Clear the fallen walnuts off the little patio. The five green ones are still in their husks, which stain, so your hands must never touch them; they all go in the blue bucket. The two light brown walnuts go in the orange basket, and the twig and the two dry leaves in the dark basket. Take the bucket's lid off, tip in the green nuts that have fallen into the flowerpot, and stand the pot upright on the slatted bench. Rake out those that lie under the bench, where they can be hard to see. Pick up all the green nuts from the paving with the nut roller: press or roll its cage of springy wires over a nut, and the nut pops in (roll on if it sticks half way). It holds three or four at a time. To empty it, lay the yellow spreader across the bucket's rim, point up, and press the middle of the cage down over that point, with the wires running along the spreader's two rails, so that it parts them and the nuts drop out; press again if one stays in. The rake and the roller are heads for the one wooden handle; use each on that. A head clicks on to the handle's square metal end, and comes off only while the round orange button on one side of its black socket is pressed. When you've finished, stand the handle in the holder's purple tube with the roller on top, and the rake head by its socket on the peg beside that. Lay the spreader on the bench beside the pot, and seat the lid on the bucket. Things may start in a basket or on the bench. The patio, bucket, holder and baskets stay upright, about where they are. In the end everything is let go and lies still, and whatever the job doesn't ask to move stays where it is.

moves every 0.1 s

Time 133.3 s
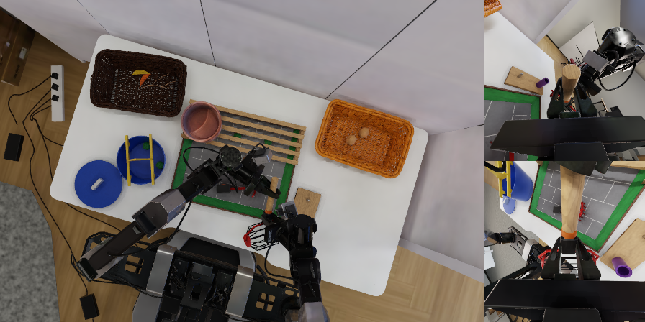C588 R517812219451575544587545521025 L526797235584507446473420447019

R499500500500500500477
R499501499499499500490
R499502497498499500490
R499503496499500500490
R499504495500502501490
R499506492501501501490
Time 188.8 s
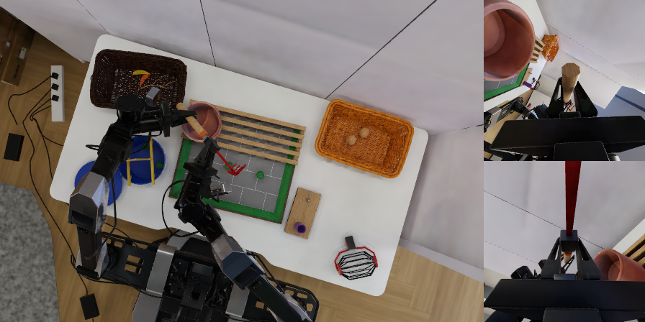C588 R478777272540480589543590501025 L466787292594528517517413546019

R500497499
R500498499
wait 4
R506497493
R512495486
R514492482
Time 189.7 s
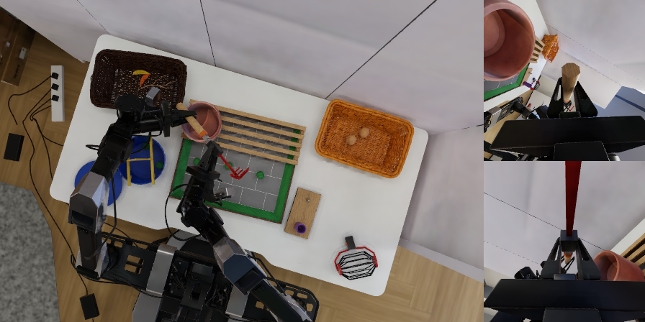C588 R481775269540480589542591501025 L466787292594528517517413546019

R514493483
R508497490
R503500496
R500502500
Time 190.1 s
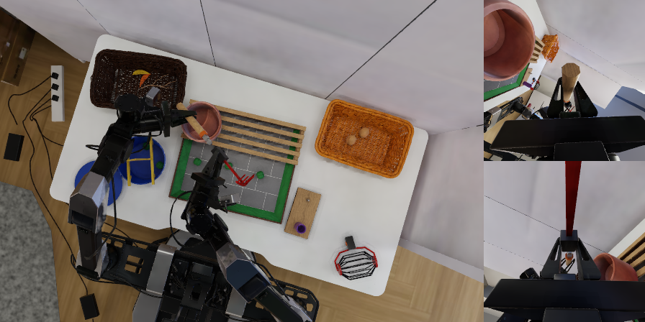C588 R484773266540480589542591501025 L466787292594528517517413546019

R500502501
R500502501
R499502500
R500503500
R500502501
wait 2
R508506496498494494490
R516511493496489489490
R532517489494485483490
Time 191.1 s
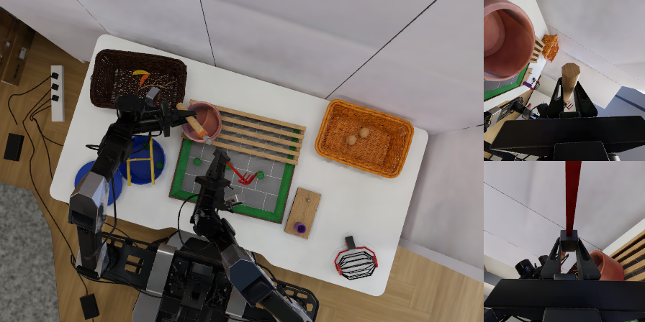C588 R486778264526480594552586504025 L466787292594528517517413546019

R540518485493481480490
R547523483491480478490
R548524482491480477490
R548524482491481477490
